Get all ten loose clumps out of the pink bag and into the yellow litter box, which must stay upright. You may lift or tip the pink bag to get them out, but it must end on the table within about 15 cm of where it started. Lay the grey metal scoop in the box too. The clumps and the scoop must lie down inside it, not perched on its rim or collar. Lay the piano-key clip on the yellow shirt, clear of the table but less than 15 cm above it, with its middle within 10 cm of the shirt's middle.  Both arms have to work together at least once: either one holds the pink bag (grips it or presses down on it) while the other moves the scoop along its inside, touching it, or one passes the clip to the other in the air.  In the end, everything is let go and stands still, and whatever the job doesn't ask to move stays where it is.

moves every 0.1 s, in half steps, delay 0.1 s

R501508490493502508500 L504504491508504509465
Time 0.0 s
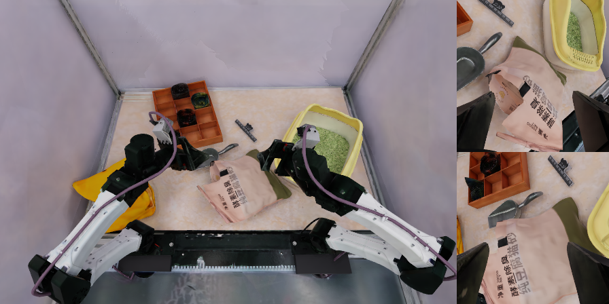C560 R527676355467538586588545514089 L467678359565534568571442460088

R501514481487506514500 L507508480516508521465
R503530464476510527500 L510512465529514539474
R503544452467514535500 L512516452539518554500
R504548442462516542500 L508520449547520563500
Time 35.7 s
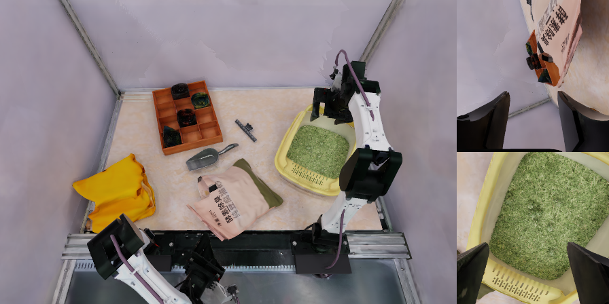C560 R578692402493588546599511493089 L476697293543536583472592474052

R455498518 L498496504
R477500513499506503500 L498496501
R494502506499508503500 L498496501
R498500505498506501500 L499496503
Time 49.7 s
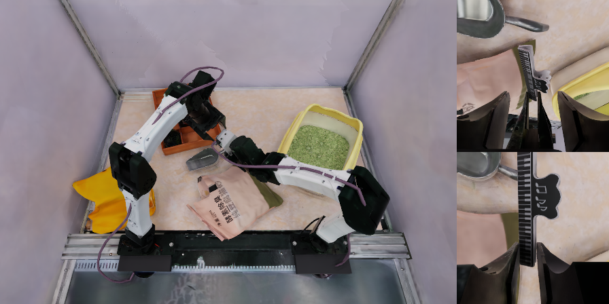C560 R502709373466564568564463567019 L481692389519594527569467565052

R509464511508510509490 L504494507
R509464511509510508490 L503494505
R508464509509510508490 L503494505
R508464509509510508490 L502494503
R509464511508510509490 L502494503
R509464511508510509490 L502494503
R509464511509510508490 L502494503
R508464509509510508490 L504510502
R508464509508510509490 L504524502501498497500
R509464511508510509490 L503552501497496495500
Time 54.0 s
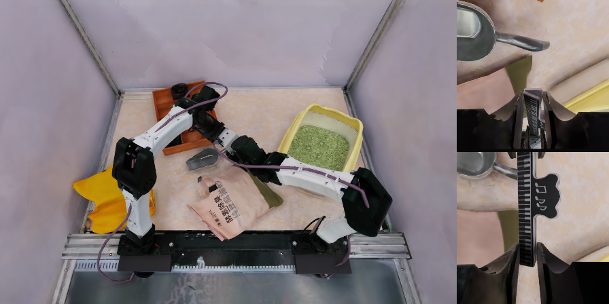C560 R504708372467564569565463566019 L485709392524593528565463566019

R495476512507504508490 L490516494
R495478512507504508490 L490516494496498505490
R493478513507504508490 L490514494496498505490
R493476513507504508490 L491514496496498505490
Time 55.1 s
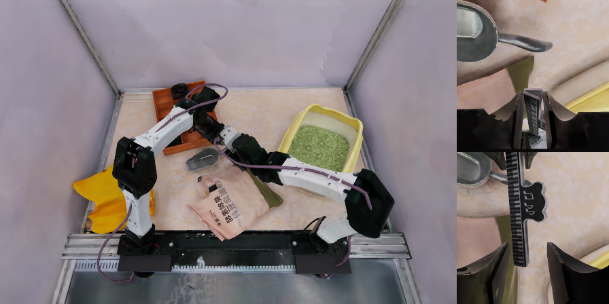C560 R503701375465557575571464560044 L484712391523594526565466567019

R501530493492494491500 L495494498
R504546486489492485500 L496492498
R506546485488492484500 L496492498
R511532471488492484500 L474480519
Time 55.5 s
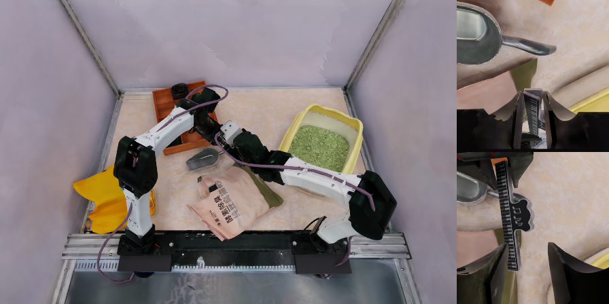C560 R502699376465554576573465559044 L484712391522594526566466568019

R519518457488492484500 L449466540503500498490
R528506443488492484500 L397458529502508503490
R531500432487490485500 L361450510503516505490
R530518435479498491540 L340450469500526509490
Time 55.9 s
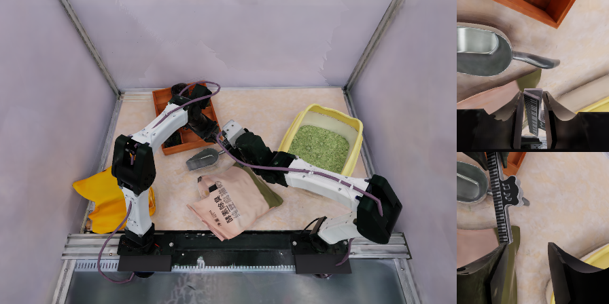C560 R504692372463551578574465558044 L471713396518595524565470570019

R531542441469506499540 L337444436501534511490
R532560438456516516534 L339440414501538511490
R534566430447524528507 L342442415502540512490
R538570421439528539500 L341456413499542514490
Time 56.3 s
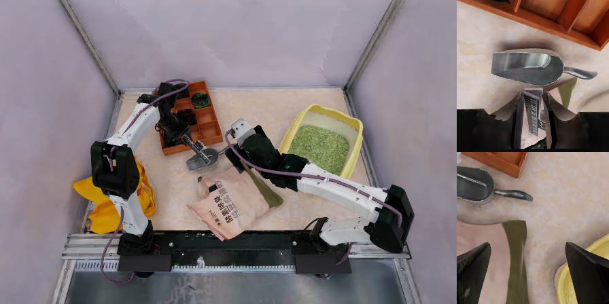C560 R507687367462551577583482553088 L443708388514597521573476564019

R540580413433530545500 L340468411495542516490
R542592412429530545500 L339474407493544516490
R538596409427530546500 L341472406491544517490
R535594407427528546500 L339470407492546518490
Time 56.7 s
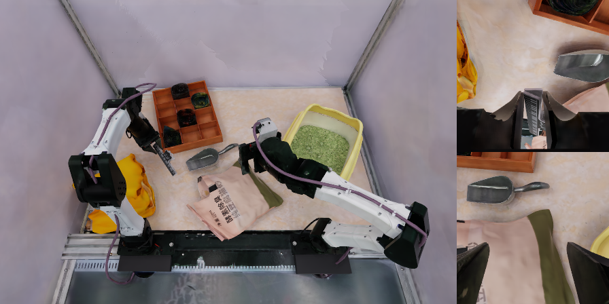C560 R513685359458551575591522536088 L417707377509599515582485555019

R533592408428528548500 L340470404492546518490
R531590409426528549500 L340472404490546519490
R529590410426528549500 L337474403488546520490
R528590411426528549500 L364498418486542515490
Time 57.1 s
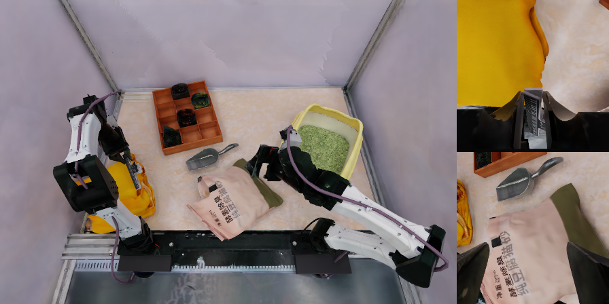C560 R518686350452550572580559513088 L390706365502600509590494543019

R528590411425528547500 L392520435482540513490
R527590414425528547500 L439540465481532504490
R525590419426526544500 L474556483478524498490
R520592429431520532500 L493554495487516498490
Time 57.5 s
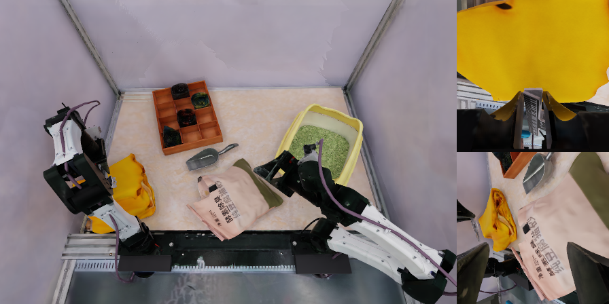C560 R523684341445544571551585487088 L377712357501600498595500532019

R514596439437514522500 L497544502496510500490
R506596453449506503500 L496528505504506502490
R501596461458498491500 L496518509505504504490
R496592468466492480500 L497514511505504504490
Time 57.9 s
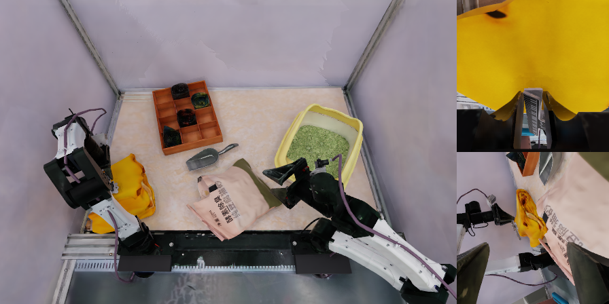C560 R525685336443543570530590469088 L377719356502600495596500530019

R498592476472490475500 L498510508
R499590478475490473500 L499504507503504501522
R499590478477488472500 L501500506503504501522
R499590478477488472500 L501498506503504501520
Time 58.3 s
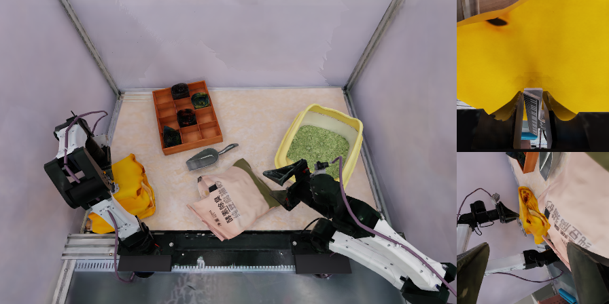C560 R525685336443544569528590466088 L376720356501600495596501529037

R499590478479488471500 L501496506
R499590478479488471500 L503496505
R499590478479488471500 L503496505
R499590478479488471500 L503496505
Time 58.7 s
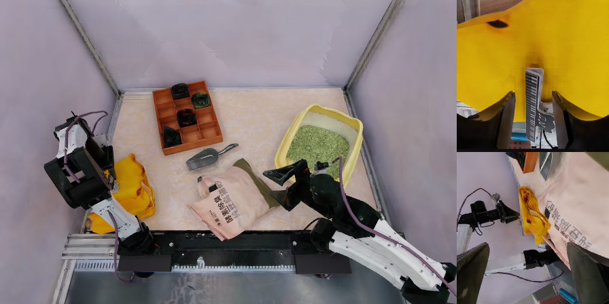C560 R525685336443544569528590466088 L376720356500600496596501529039

R500590479479488471500 L505474504
R500582479480488472500 L505452504
R499568482483488478500 L507412505521504504500
R499564482485488478500 L507374508543504510500
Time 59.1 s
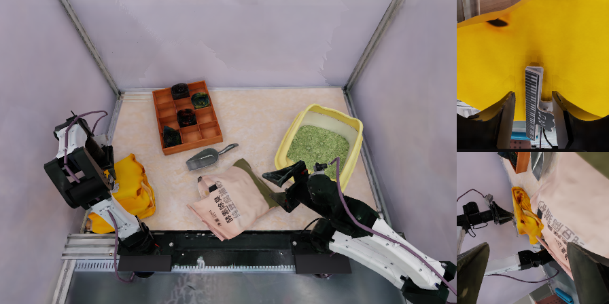C560 R525688335444548568531588464088 L376719356500600496596501529039

R497564483485488478500 L509366504556504514500
R497564483485488478500 L513368502561506514500
R497562483485488478500 L512414500541504507500
R499562482485488478500 L514462501521506500500
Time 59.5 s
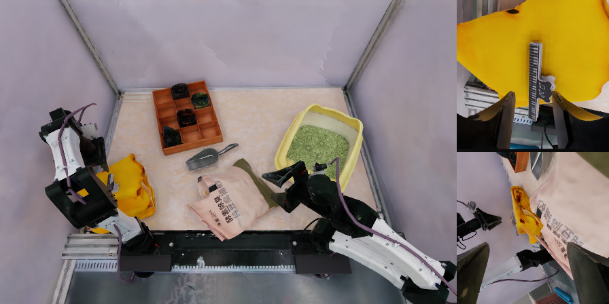C560 R525689335443548567531588464088 L376700356490597522596503529039

R496562481485488478500 L512494505508506493500
R496562481485488478500 L510500506504504495500
R497562483485488478500 L507496508504504495500
R500562484485490478500 L506494506505504497500
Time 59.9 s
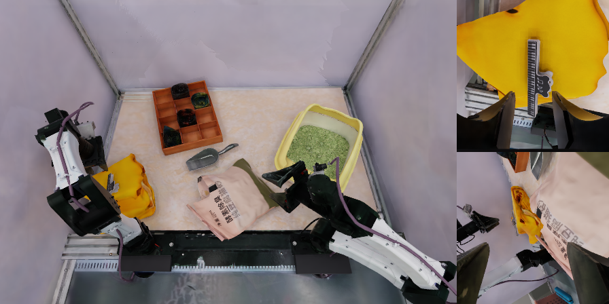C560 R525689335443548567531588464088 L377700356491597523596502528039

R500562484485490478500 L506494506505504497500
R499562482485488478500 L506492506507504496500
R500562484485490478500 L507492508507502496500
R500562484485490478500 L506492506505502497500
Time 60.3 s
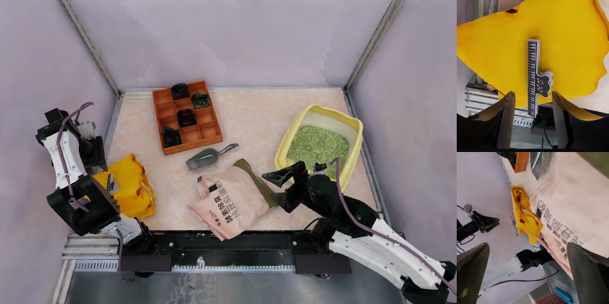C560 R525689335443548567532588464088 L377700356492597523596502528039

R497562483485488478500 L506492506505502497500
R500562484485490478500 L506492506505502497500
R500562484485490478500 L506492506505502497500
R499562482485488478500 L506492506505502497500
R500562484485490478500 L506492506505502497500
R500562484485490478500 L504492507505502497500
R497562483485488478500 L503494505
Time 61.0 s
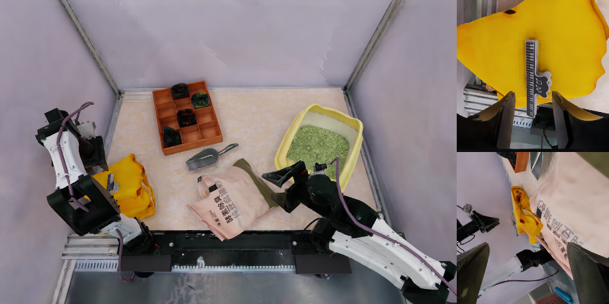C560 R525689335443548567532588464088 L378700356493597523596500527039

R500562484485490478500 L502494503
R500562484485490478500 L499494503
R499562482485488478500 L498494501
R500562484485490478500 L498494501
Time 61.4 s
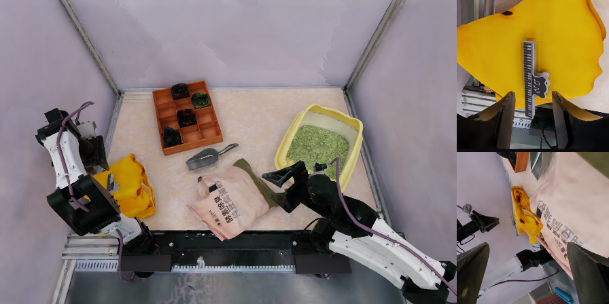C560 R525689335443548567532588464088 L378700357494597524596499527039

R500562484485490478500 L498494501
R497562483485488478500 L498494501
R500562484485490478500 L498494501
R500562484485490478500 L498494501
R499562482485488478500 L528492489493510508514
R500562484485490478500 L557492479486518515514
R500562484485490478500 L604492460476536527510
R497562483485488478500 L641492441470548536500
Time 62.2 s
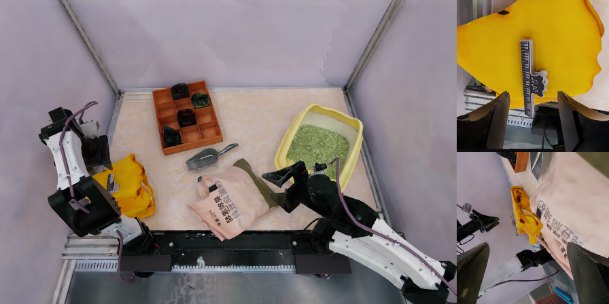C560 R525689335443548567532588464088 L384699356492597522598505517053

R500562484485490478500 L643492428472554539500
R500562484485490478500 L630492424475554542500
R499562482485488478500 L606498427483552539500
R500562484485490478500 L594502431488552539500
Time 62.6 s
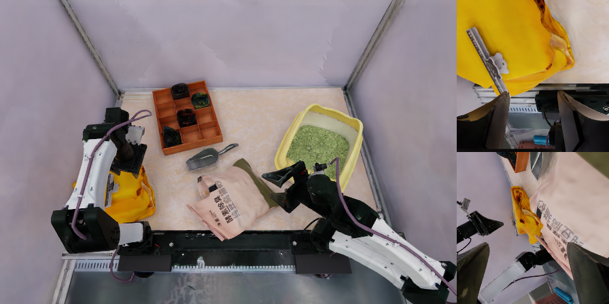C560 R525689335443548567532588464088 L411698348484597518595520477053

R500562484485490478500 L586504433494554538500
R497562483485488478500 L579500437499554535500
R500562484485490478500 L572502436505556534500
R500562484485490478500 L567502439509556532500
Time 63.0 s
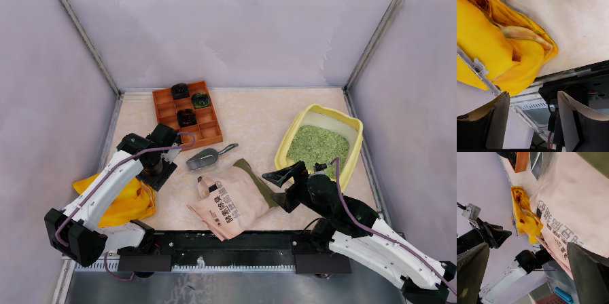C560 R525689335443548567532588464088 L429699339480595523576530443053

R499562482485488478500 L562504440515556531500
R500562484485490478500 L559504441518556529500
R500562484485490478500 L556506441524558530500
R497562483485488478500 L557508442528558530500
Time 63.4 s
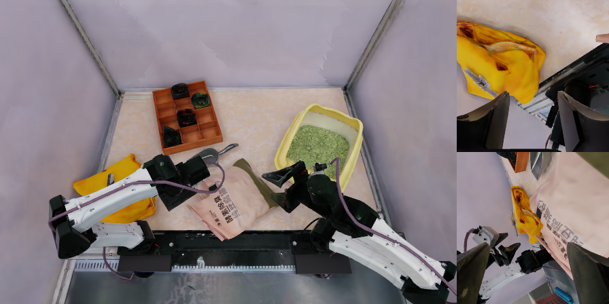C560 R525689335443548567532588464088 L443700328483592535546539420053

R500562484485490478500 L559512441537560529500
R500562484485490478500 L563512441544560526500
R499562482485488478500 L569514440557562520500
R500562484485490478500 L576514439565564514500
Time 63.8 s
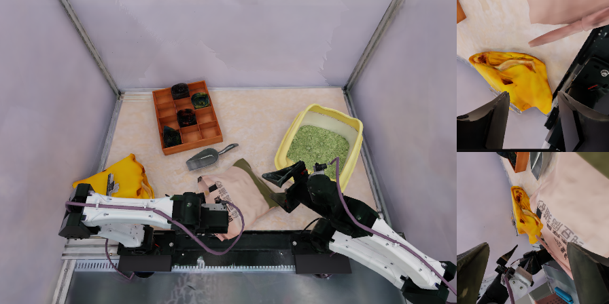C560 R525689335443548567532588464088 L456704315489585552507553415053

R500562484485490478500 L579516444575562506500
R497562483485488478500 L583516448576562496500
R500562484485490478500 L587518455577558486500
R500562484485490478500 L593518457576560480500
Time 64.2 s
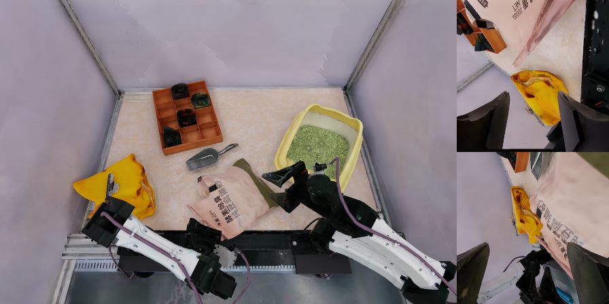C560 R525689335443548567532588464088 L467710302505565576474574438053

R497562483485488478500 L584514466567552476500
R500562484485490478500 L578508472557548475500
R500562484485490478500 L557492484536534475500
R499562482485488478500 L542482493524524477500
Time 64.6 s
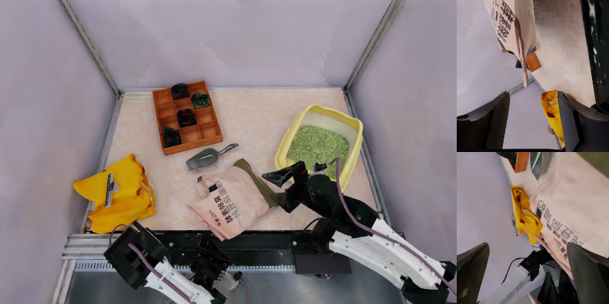C560 R525689335443548567532588464088 L475715298525543587466588467053

R500562484485490478500 L529478495514516480500
R500562484485490478500 L521478497513512486500
R499562482485488478500 L519482496509510488500
R500562484485490478500 L517482497510510490500
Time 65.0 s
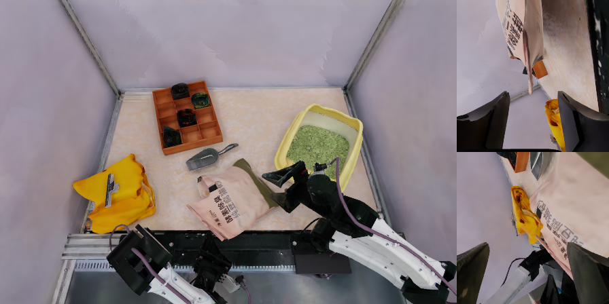C560 R525689335443548567532588464088 L477715298528540587469590469053

R500562484485490478500 L517482497510510490500
R497562483485488478500 L516482496510510490500
R500562484485490478500 L516484496509510492500
R500562484485490478500 L514484497509510492500
R499562482485488478500 L514484497509510492500
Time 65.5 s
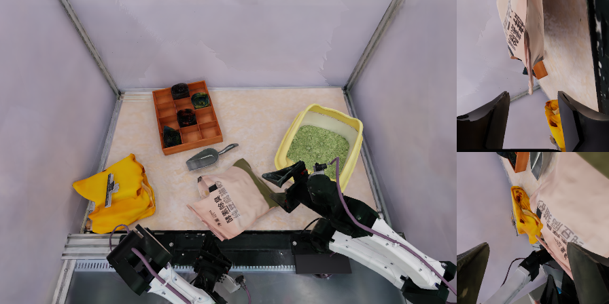C560 R525689335443548567532588464088 L477715298529539587469590469053

R500562484485490478500 L514484497509510492500
R500562484485490478500 L516484496509510492500
R499562482485488478500 L514484497509510492500
R500562484485490478500 L514484497509510492500
R500562484485490478500 L514484497509510492500
R497562483485488478500 L514484497509510492500
R500562484485490478500 L514484497509510492500
R500562484485490478500 L514484497509508492500
R497562483485488478500 L511486499507506496500
R500562484485490478500 L507490501506504499500
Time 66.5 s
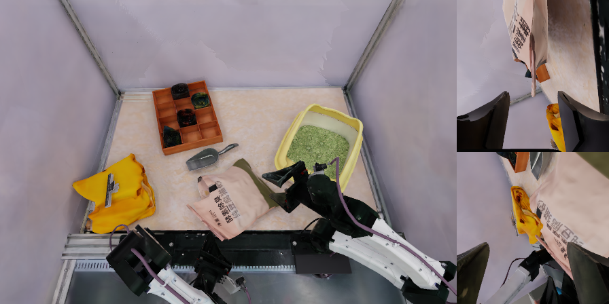C560 R525689335443548567532588464088 L478714297533536587472592472053

R500562484485490478500 L503490501
R499562482485488478500 L503492501
R500562484485490478500 L500492500
R500562484485490478500 L500494500
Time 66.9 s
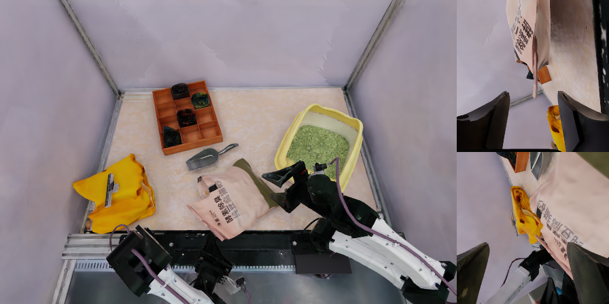C560 R525689335443548567532588464088 L479713297534536587472592473053

R497562483485488478500 L500494500
R497562486485488478500 L500494500
R497562486485488478500 L501492502
R494560485485486478500 L500492500
R496558484486488480500 L500494500
R496558484486488480500 L500494500
R496556484486488480500 L500494500
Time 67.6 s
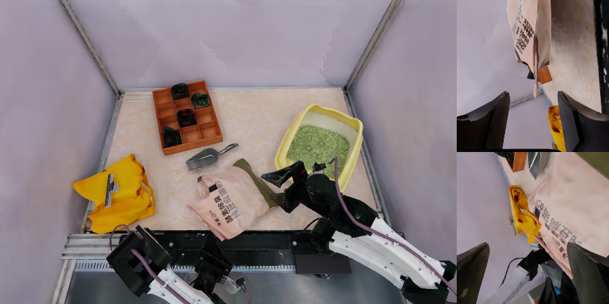C560 R525689335443549566533587464088 L479713297534535587472592473053

R498556485486488480500 L500494500
R498556485486488480500 L500494500
R497556483487488482500 L502496499
R497556483487488482500
